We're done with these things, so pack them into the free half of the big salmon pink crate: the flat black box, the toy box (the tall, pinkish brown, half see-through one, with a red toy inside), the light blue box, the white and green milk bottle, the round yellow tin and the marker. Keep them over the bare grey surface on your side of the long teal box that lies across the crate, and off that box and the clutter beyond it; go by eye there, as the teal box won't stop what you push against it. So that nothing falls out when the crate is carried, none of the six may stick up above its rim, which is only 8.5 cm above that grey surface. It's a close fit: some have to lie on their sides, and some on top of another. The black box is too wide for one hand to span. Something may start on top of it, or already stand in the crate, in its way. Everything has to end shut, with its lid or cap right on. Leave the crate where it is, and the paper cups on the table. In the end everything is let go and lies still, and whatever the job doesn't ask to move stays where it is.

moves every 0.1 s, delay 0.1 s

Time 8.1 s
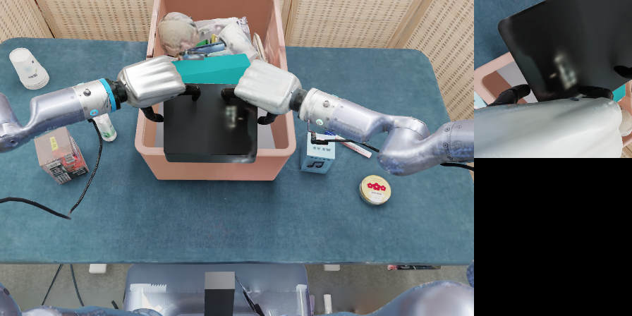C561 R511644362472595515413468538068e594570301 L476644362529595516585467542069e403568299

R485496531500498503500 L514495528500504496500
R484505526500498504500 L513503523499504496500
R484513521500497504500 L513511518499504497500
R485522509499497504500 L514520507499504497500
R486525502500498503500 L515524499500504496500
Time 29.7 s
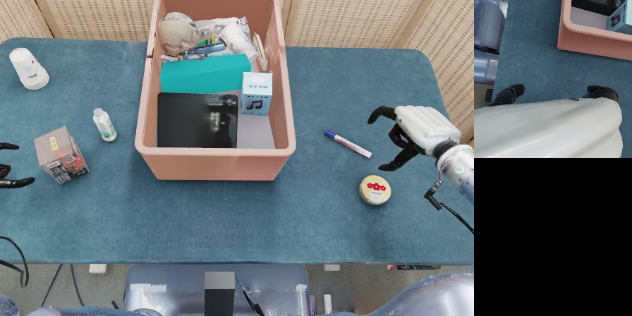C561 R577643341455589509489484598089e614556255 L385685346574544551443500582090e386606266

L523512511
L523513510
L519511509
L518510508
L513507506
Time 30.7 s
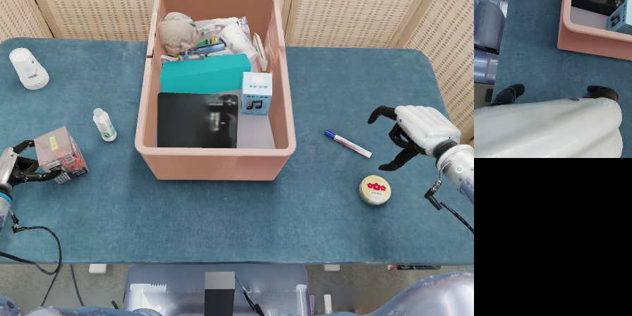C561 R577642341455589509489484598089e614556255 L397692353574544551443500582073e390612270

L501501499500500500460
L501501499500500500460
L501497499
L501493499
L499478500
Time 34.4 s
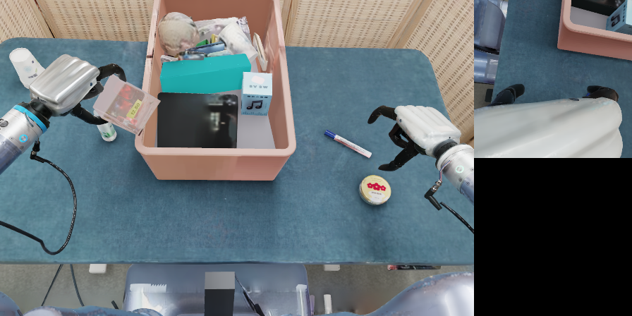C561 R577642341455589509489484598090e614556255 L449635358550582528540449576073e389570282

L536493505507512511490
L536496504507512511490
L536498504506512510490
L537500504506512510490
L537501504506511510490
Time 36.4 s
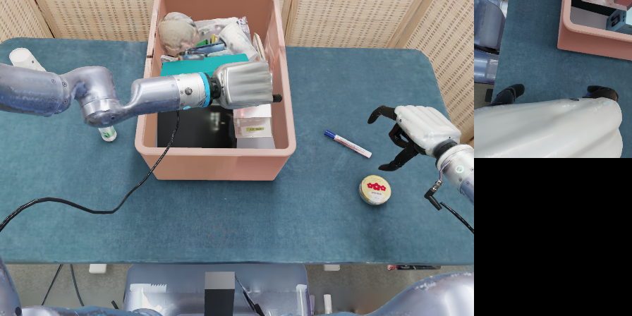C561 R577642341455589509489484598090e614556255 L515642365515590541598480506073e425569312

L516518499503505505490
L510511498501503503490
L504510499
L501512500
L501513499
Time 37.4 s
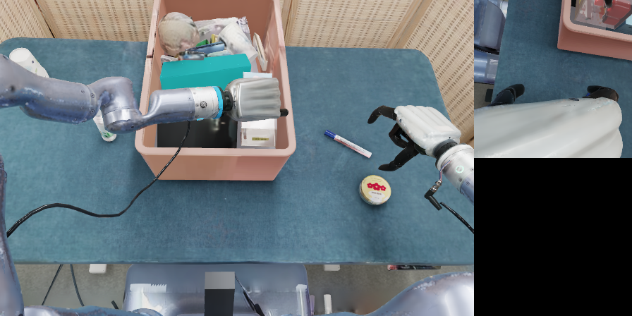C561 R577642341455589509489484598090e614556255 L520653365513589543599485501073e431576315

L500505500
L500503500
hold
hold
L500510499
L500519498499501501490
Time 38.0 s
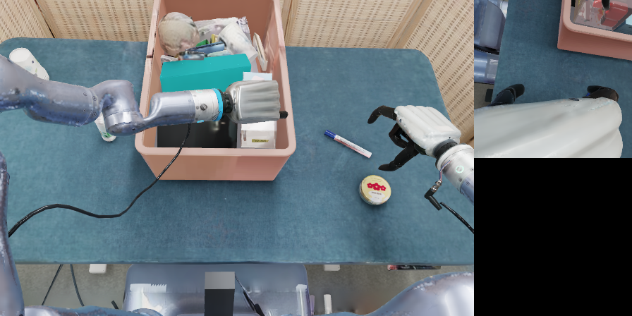C561 R577642341455589509489484598090e614556255 L520654365513589544599485501073e431578315

L500516497
L501513499
L502513500
L500516499
L500510499
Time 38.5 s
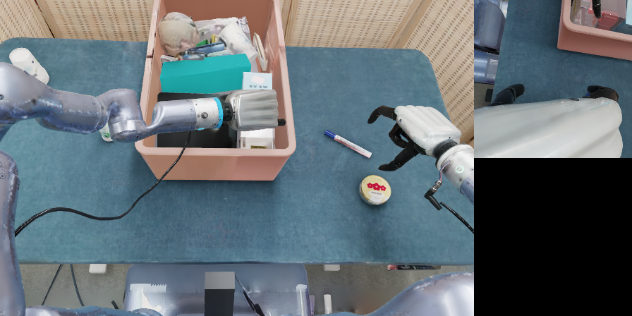C561 R577642341455589509489484598090e614556255 L520662365513590542599485501073e433583315

L500507499
L500507499
L500509499
L500509500
L500508500
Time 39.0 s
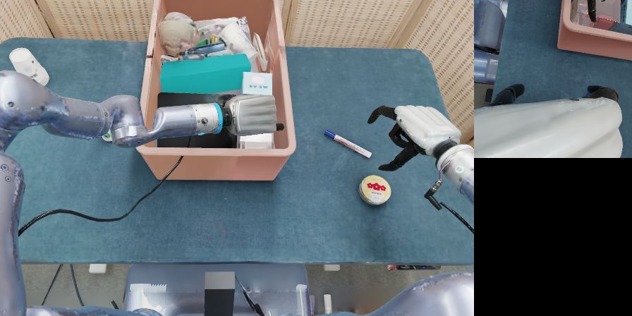C561 R577642341455589509489484598090e614556255 L520666365513590542599485501073e434586315

L500507499
L500504499
L499504499
L499503499
L499503499
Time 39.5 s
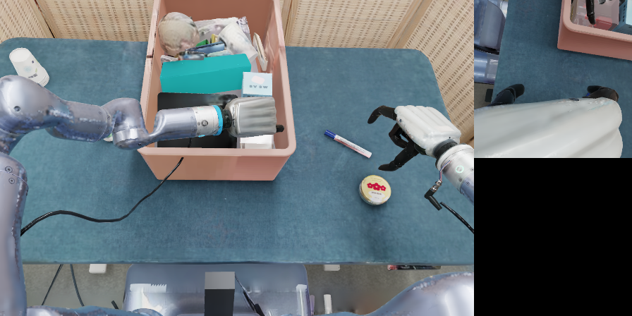C561 R577642341455589509489484598090e614557256 L520667365514589543599485500073e434588315

L499503499
L499503499
L499503499
L499502499
L499502499
L499502499
L499502500
R503510507499504499500 L499502500500500501528
R506519515498509499500 L499502499500500501528
R503523519497511500496 L498501499500500501522
R503523521497511499500 L500495501500500499506
R504524521497510499486 L500481502
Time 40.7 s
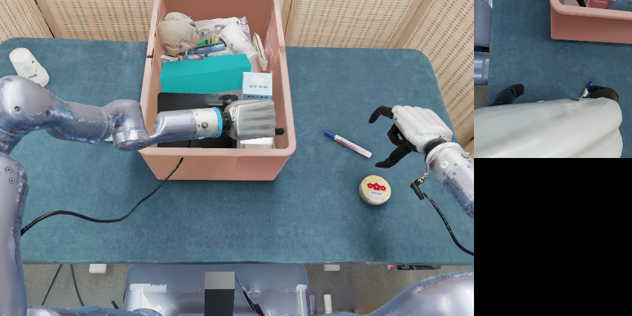C561 R580650346460591511500487599090e615563263 L519668364512590542599486501088e434587315

R505524521497510499487 L501467502
R505524521497511499481 L495460502501497498500
R504523520498511499488 L487461501499495497500
R502515513499506499495 L488476501498496498500
R503516513498506499488 L482483501498493496500
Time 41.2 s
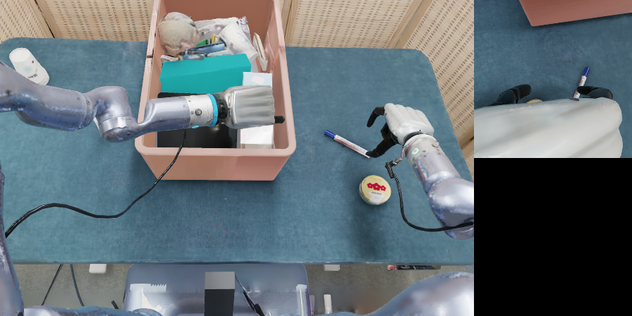C561 R583661356464592514517492598066e613573278 L517655363513591540599484504089e428577314

R506520518497509498488 L473488494495490495500
R505525520497511498483 L464490494493487493500
R505525521498510498488 L464491495494487493500
R505525520497510498493 L465493495494487493500
R506525521497511498500 L465493495494487493500
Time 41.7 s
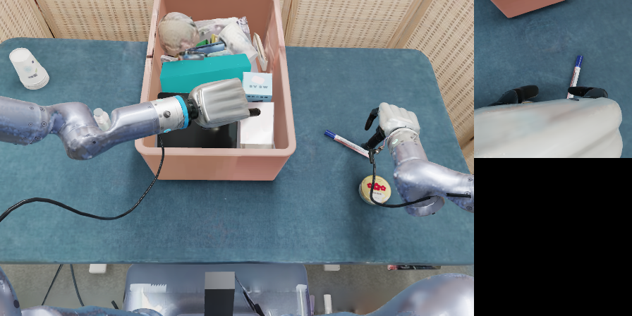C561 R586672365470594515533496594041e606583289 L502651359514593534595477523089e415574308

R505524521498511498500 L465493495494487493500
R506525521497511498500 L464493495494487493500
R504526520497509498500 L464493495495487494500
R502526519498508498500 L463493494495487494500
R499529514499506499500 L464493494494487493500
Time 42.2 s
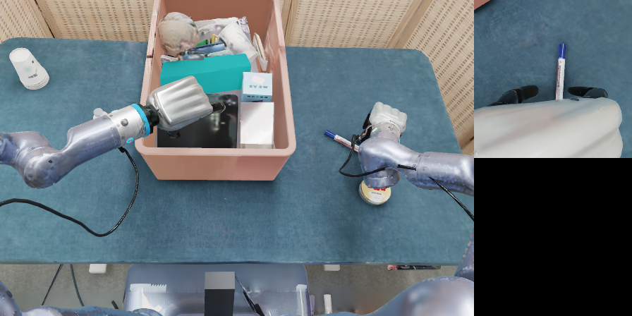C561 R590685375476596515550499587041e596594299 L485649355519595526584471546089e403572300

R498531510499504500500 L463494494494487494500
R498520504 L463494494495487494500
R499507501 L463494494495487494500
L463494494495488494500
L464494494495488495500
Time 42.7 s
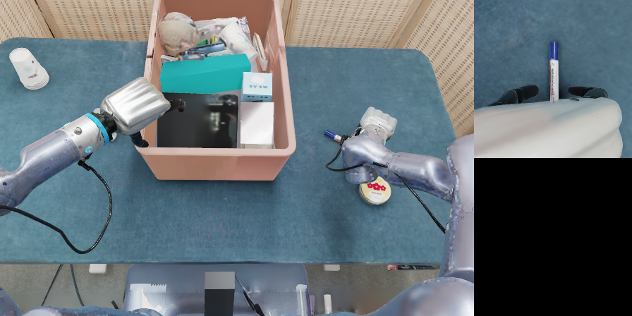C561 R590694378477596515554500584041e589602302 L468647351525595520568468567089e394569290

L464494494495488495500
L464494494494487494500
L462495493495487495500
L463495493495488495500
L463495493495488495500
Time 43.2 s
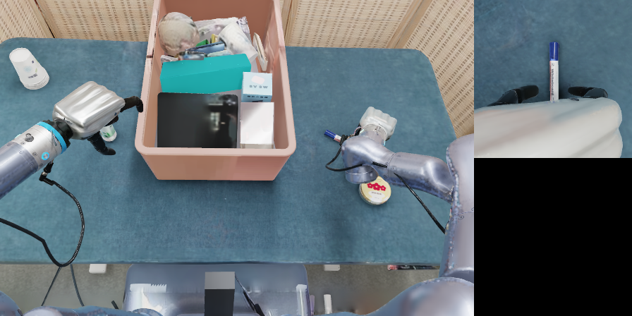C561 R590694378477596515554500584041e588602302 L450646346532594514548471583089e389563279

L463495493495488495500
L464495492495488495500
L464495493495488496500
L478496497497493498500
L480496497498494498500
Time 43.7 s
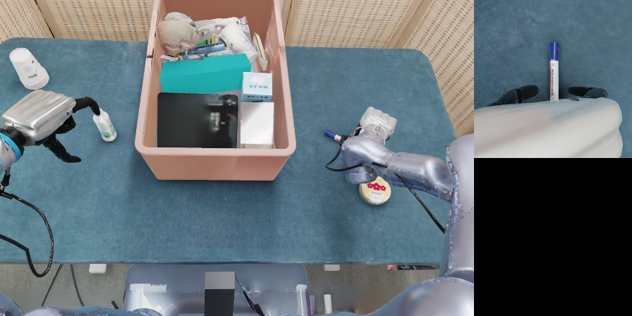C561 R590694378477596515554500584041e588602302 L433645342539591512527477593089e388557271

L479496496497494497500
L475497496497493498500
L486497498499496500500
L489497498499497500500
L489497499499497498500
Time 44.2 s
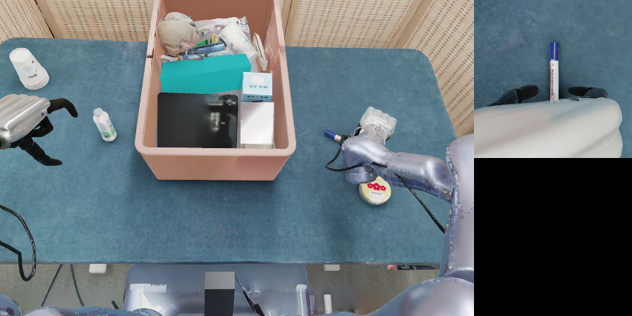C561 R590694378477596515554500584041e588602302 L425644340542590511517481597089e389553267

L487498499499497499500
L490498499499497500500
L492497499499497500500
L492497499
L492498499499498499500
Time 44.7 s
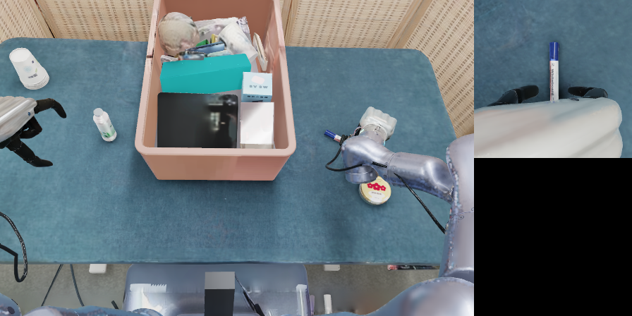C561 R590694378477596515554500584041e588602302 L420643339544589511511483598089e390551266

L492498499499498499500
L494498500
L497498501
L499498501
L500498501
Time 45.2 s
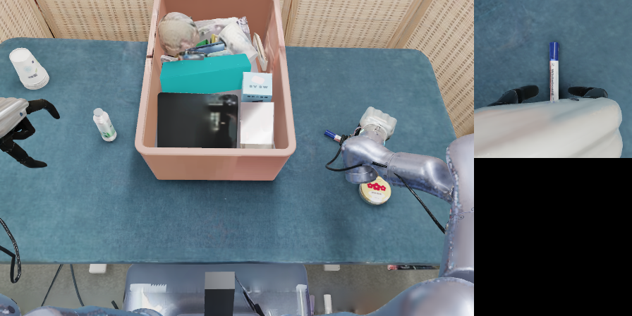C561 R590694378477596515554500584041e588602302 L418643339545589510508484598089e390550265

L500498501
L499498501
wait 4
R498510501
R497520502
R495523501
R497519501
R498514502
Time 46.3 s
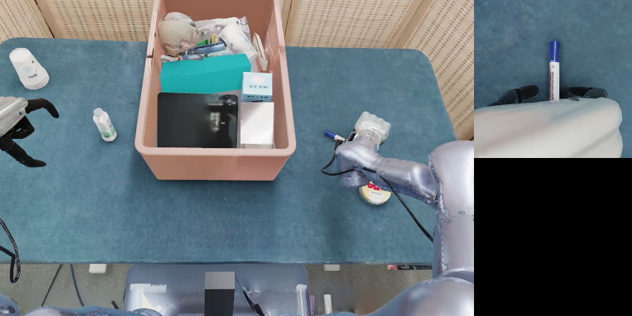C561 R589701379478596514554500584041e585607302 L418643339545589511508484598089e390550265

R498511501
R499507501500500500482
R500504500500500500482
R500501500501500500474
R500500500501500500482
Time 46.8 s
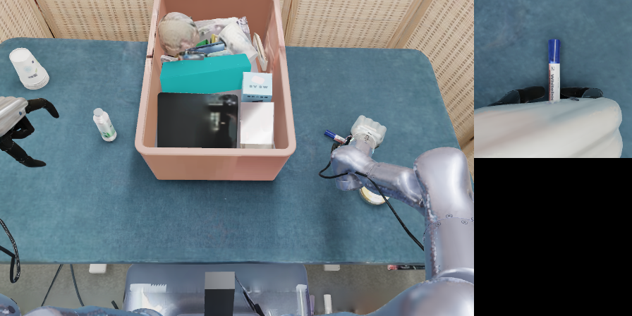C561 R588705379478596515554500584017e582611301 L418643339545589511508484598089e390550265

R501501499500501500491
R502501499500501500491
R501500500500501500491
R500496500
R500492500
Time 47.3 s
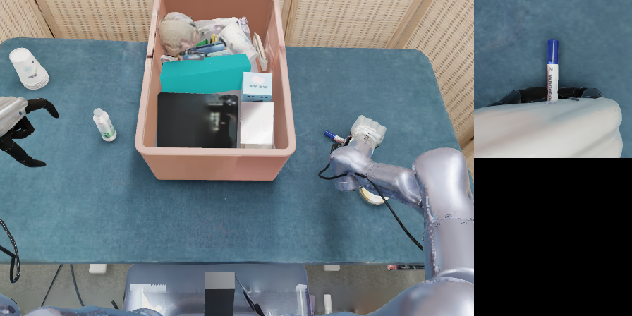C561 R588705379478596515554500584013e582611301 L418643339545589511508484598089e390550265

R500477501
R501465501
R502474502
R501490502
hold
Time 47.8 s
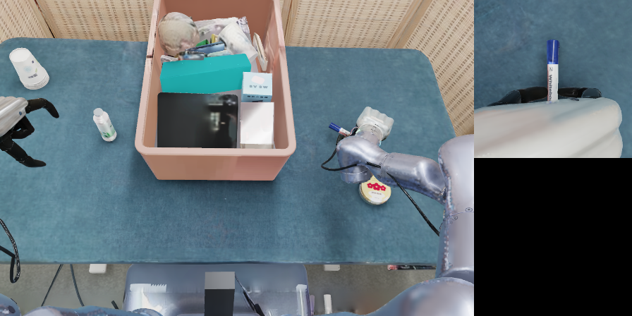C561 R589695379478596515554499584013e587603302 L418643339545589511508484598089e390550265

hold
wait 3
R495484500500496500491
R491469500500492501491
R485457499501487501491
R480453497501483502491
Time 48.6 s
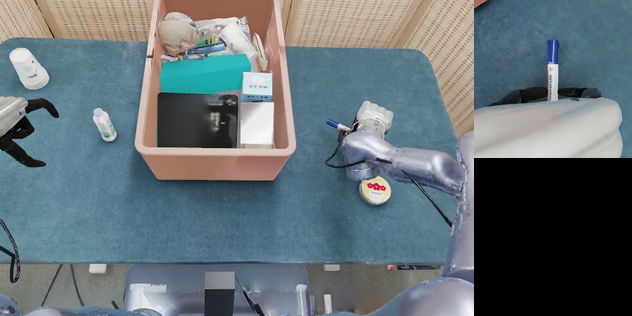C561 R585687379476596513547500588013e591596302 L418643339545589511508484598089e390550265

R473455496500480502491
R473457497500480502491
R470462496501480502491
R470465497501481502491
R469471496500482501491
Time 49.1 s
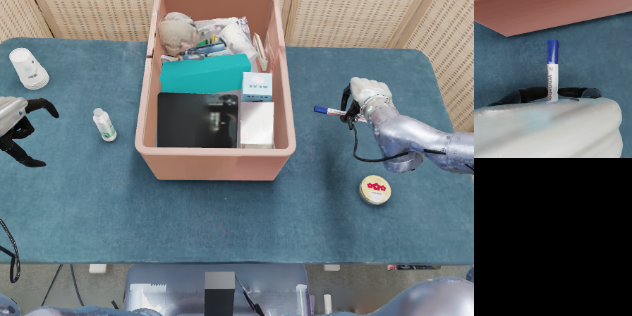C561 R571666377469595504515500599013e599577297 L418643339545589511508484598089e390550265

R469474497500483501491
R467479498501484501491
R468482498501485500491
R467485497500485500491
R466487498500485500491
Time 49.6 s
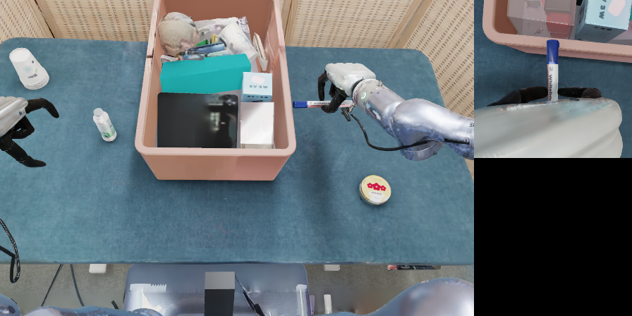C561 R555656375468595496486500599013e600568295 L418643339545589511508484598089e390550265

R466490498501485500491
R465492498501486500491
R464496498501487500491
R464498498501487500491
R464500498500487499491
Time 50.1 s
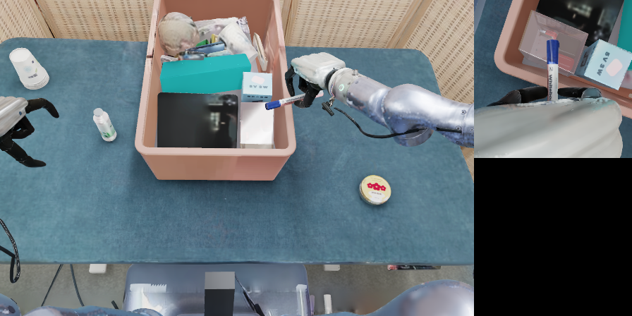C561 R538652374470595489462499593013e596566298 L418643339545589511508484598089e390550265

R464500498500487499491
R464502498500487499491
R465504498500488499491
R464505498501488499491
R464505497501488499491
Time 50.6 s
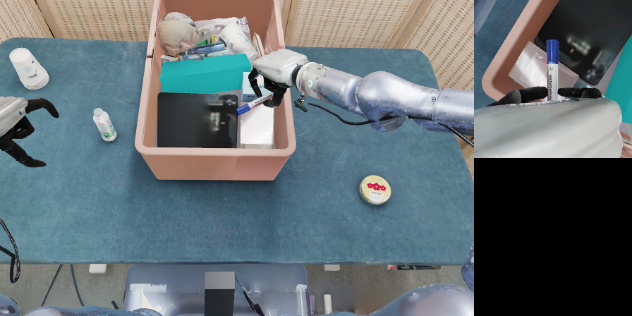C561 R520652373475595484443499582013e589568304 L418643339545589511508484598089e390550265

R464505497500488500491
R463505498500488500491
R464505498500488499491
R463504498501488499491
R464505498501488500491
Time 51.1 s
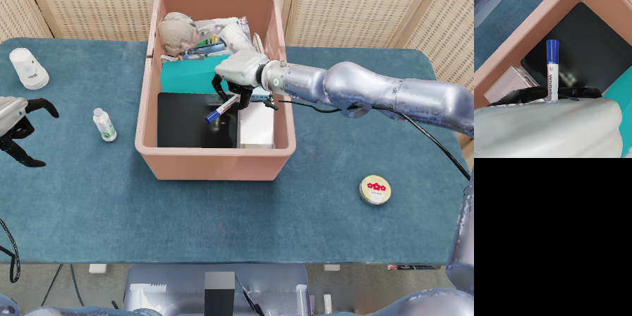C561 R502654372480596480427499568013e580573310 L418643339545589511508484598090e390550265

R464506498500488500491
R464506498500488500491
R463506498500488499491
R464509497500489500491
R465511497500489500491
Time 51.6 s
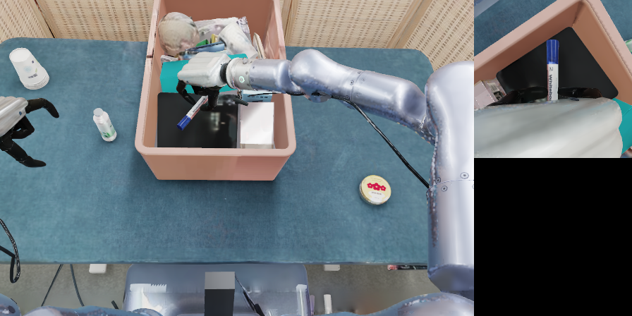C561 R484657371486596477414499552013e569581314 L418643339545589511508484598090e390550265

R479508498499493500491
R485511498500495500491
R487515500501496500491
R485517497499496500491
R491510498
